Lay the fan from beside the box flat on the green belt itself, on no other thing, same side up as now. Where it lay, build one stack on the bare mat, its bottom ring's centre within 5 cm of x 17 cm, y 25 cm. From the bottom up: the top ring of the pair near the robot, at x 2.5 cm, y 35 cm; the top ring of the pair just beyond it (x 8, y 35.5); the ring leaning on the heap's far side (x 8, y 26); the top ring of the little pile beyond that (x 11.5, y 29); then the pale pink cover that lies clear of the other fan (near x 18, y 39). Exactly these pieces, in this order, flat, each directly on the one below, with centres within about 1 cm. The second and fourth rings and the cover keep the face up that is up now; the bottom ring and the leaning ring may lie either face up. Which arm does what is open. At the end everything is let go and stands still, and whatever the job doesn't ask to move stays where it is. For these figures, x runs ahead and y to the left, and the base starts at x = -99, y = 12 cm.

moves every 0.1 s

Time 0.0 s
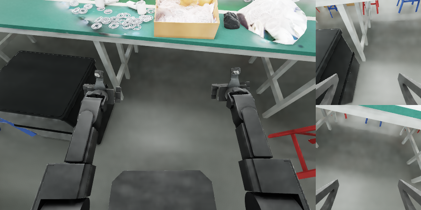C560 R576630351510552585599485497099e580607233 L441631348494552585599513499099e432607230

R496494493493497499500 L503492491494503501500
R491487487487493498500 L507486481488506502500
R490474488488491497500 L507471478488508504500
R493472488488490496500 L507471475488509504500
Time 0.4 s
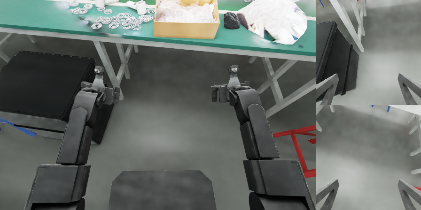C560 R573629345505570571598484508099e583606234 L443626342498567574598515489099e429606230

R491474488488490497494 L511473475488509503500
R491471492489491496494 L510475474487509504500
R491471492489491497494 L510473475487510504500
R490473491488490497500 L509471477487509504500
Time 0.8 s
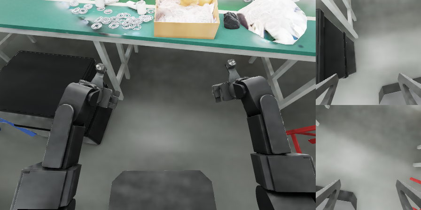C560 R569622338500585553596485524092e588603239 L446619329502583556595515474099e422603232

R492474490488490496500 L509467482489509504500
R491475491488490497500 L511465484490510503500
R489476491488491497500 L509468481488509504500e396422556
R489477491488491497500e599415555 L500470479488511510500e388391572
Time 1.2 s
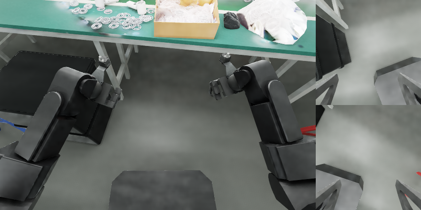C560 R562615333492594534593495536091e599594250 L451608322508592539592508463099e403589245

R502479487486487488494e591398563 L499472474486512510500e421388572
R495481486485487490494 L506474470484513508500
R485483488485488493494 L507473470484513508500
R482485489485489495500e507431552 L506473474486511507500e490424544
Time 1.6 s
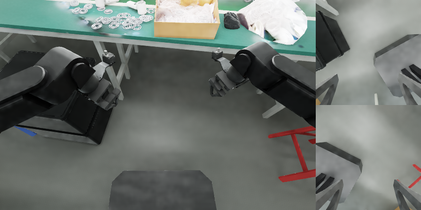C560 R557608327496599510586498551083e620562272 L455598312505599516585504448099e384553268

R484484493489492495500e498441545 L505474475487510506500
R484483497492495495500 L505475474486510505500
R473487497495497498492 L502485484492506503500
R463488502500499499492 L498494497499502503500
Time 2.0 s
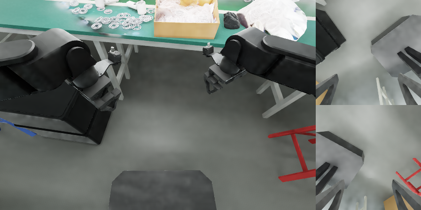C560 R550602326501600500585499553076e616546287 L457590305502600502579500439099e385534278

R456488501500499501500e471484532 L497502496e501482505
R457489504500498501496 L498502497e501478506
R460491509501499500495 L496497500
R460495510 L497499498
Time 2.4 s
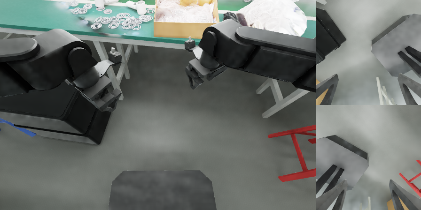C560 R534598328500600500585500553070e605542297 L457590305500600501579500439099e385530280

R475497508e477485519 L498501497e500483503
R476496508501501500495e476482518 L498502497e502478505
R474495512501502499495 L497498500
R462495510500501500500 L500498502
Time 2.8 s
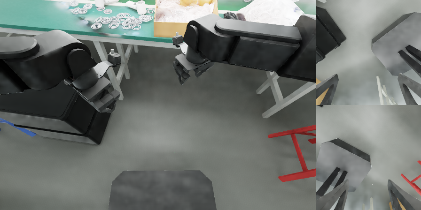C560 R524597331500600500586500551064e595537304 L456591304500600501579501439099e386526281

R472497507e472486516
R480496507501500500495e478480513 Le504478506
R486495510502501498495 Le505475507
R481497507 L498497503
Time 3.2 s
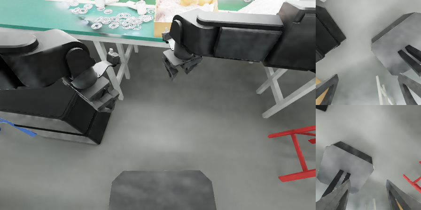C560 R516595334500600500587500549059e586533308 L456590304500600501579501439099e386521282

R482499504 L501501499
R488498504e484481508 L502503498
R490498504500501500500e486477507 L501503498e505485505
R492495507503500498500 L501502498e505482506
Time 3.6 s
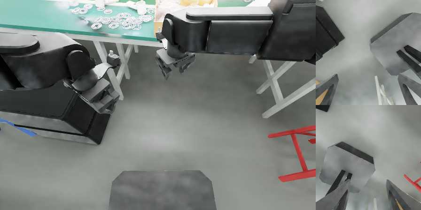C560 R512595335500600500587500549059e581528311 L456592303500600499580499440099e387519282

R490498503 L500496503
R490500501 L503497502
R491499503e486482505
R493499502e489482504
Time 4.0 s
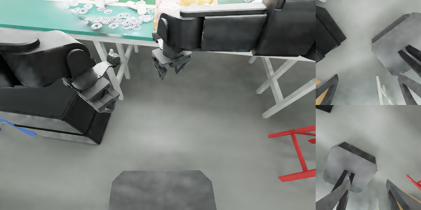C560 R509595335500600498587501549059e578526312 L456591304500600500579500439099e387517283

R499496506 Le503490502
R498499502 Le502492502
R498500501
R497499501
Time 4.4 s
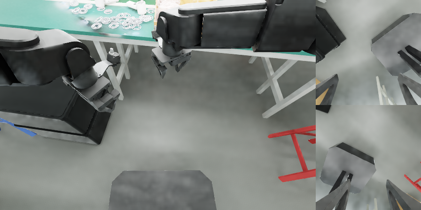C560 R509595335501600499587500549059e577524312 L456590304500600501579500439099e388515284

R497500501
R497499501
hold
hold
B505499502
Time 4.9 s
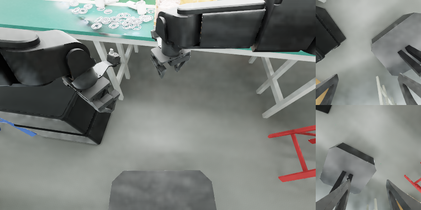C560 R509595335500600500587500549059e576524313 L456591304500600500579500439099e388515284

B510499503
B515498504
B518497503
B520496504
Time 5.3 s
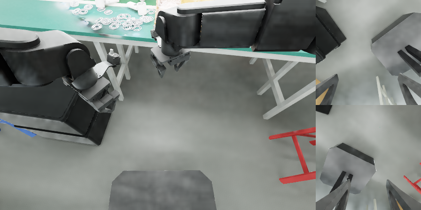C560 R510594335500600500587500549059e577523312 L457591303500600500579500439099e389515283

B520496505
B520496505
B520496505
B520496505
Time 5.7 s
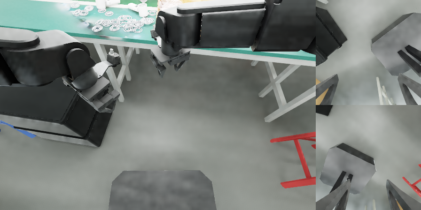C560 R510594337500600500587500549059e577523313 L457590305500600500579500439099e389515285

B520496505
B521496505
B521496505
B521496504
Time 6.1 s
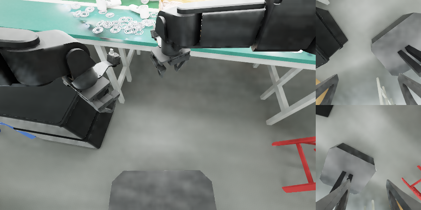C560 R509595341500600500587500549059e577524318 L457591309500600500579500439099e388516289

B520496504
B520496505
B520496505
B520496505
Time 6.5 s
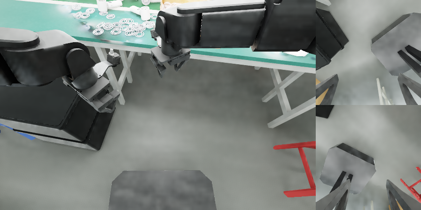C560 R509596337500600500587500549059e577525313 L457592305500600500579500439099e388517285

B520496505
B520496505
B520496505
B520496505
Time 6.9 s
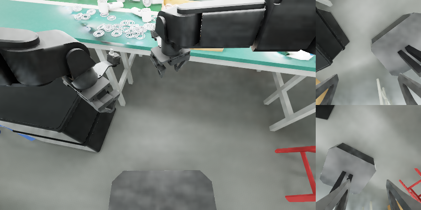C560 R510593336500600500587500549059e578522313 L458590305500600500579500439099e390514285

B521496505
B521496504
B521496504
B520496505
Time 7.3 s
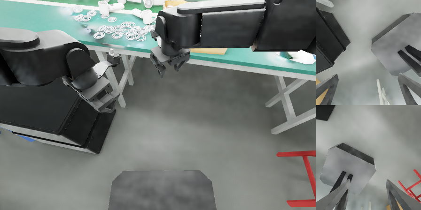C559 R510597336500600500587500549059e577527313 L457594304500600500579500439099e389518284

B520496505
B520496505
B520496505
B520496505
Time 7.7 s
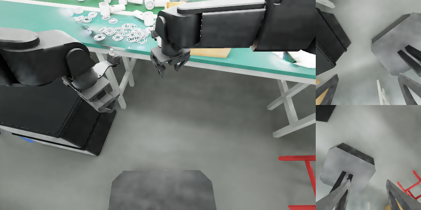C561 R507594334500600500587500550059e575523311 L455590302500600500580500439099e387514282

B520495505
B520495504
B520496504
B520496505
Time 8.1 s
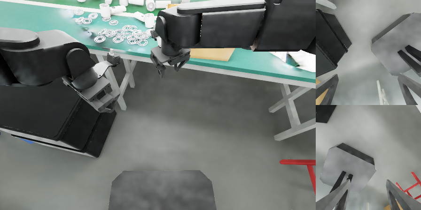C560 R511594337500600500587500549059e578523313 L458590305500600500579500439099e390514285

B521496505
B521496505
B521496505
B520496505
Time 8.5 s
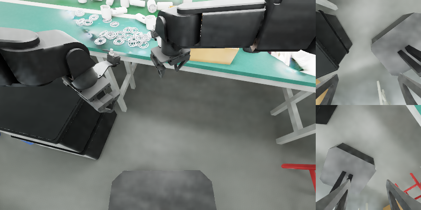C560 R511594336500600500588500548059e579523312 L459591304500600500579500438099e390515285

B520496504
B520496504
B520496505
B520496505
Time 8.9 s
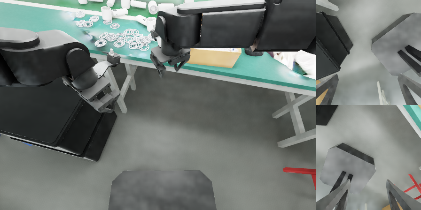C560 R508592335500600500587500549059e576521312 L456588304500600500579500439099e388513284

B520496505
B520496505
B520496505
B520496505
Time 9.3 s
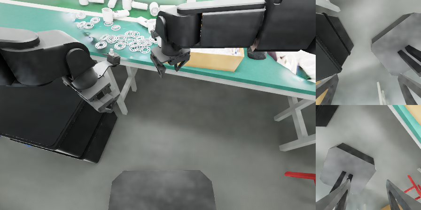C561 R514592339500600500587500549059e581521315 L461588307500600500579500439099e393512287

B520496505
B520495505
B521495505
B521495504
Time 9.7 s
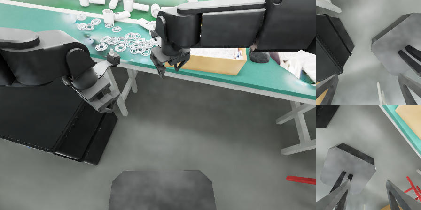C560 R510594335500600500588500548059e578523311 L458590304500600500579500438099e389515285

B521496504
B520496505
B520496505
B520496505
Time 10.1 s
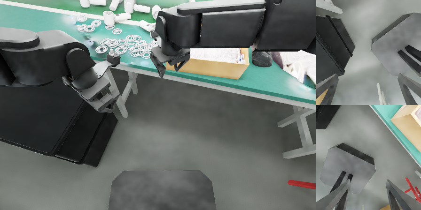C560 R509594338500600500587500549059e577523314 L457590306500600500579500439099e389515286

B520496505
B520496505
B520496505
B520496504
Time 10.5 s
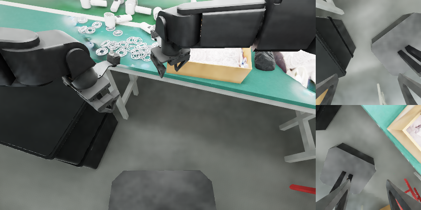C559 R511595338500600500587500549059e579524315 L459592307500600500579500439099e391516287

B520496505
B520496505
B520496505
B520496505
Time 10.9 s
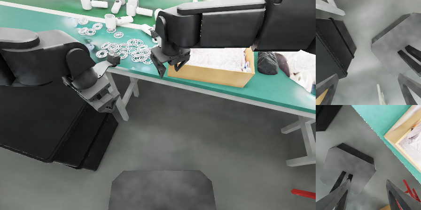C560 R508593338500600500587500548059e576522315 L456589307500600500579500438099e387514287

B520496504
B520496504
B520496505
B520496505
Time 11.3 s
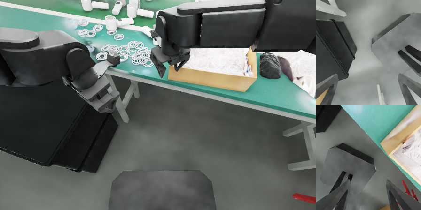C560 R512594334500600500587500549059e580523311 L460590303500600500579500439099e391515283

B521496505
B521495505
B521495505
B520495505
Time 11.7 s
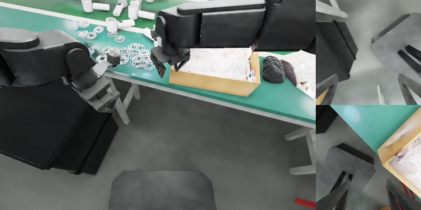C559 R505594336500600500587500549059e572523312 L452590305500600500579500438099e384515285

B520496505
B520496505
B520496505
B520496504
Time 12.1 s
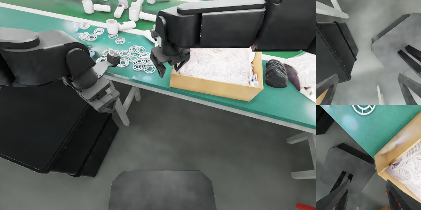C560 R508594338500600500587500549059e576523314 L456590306500600500579500439099e388515286

B520496504
B520496505
B520496505
B520496505
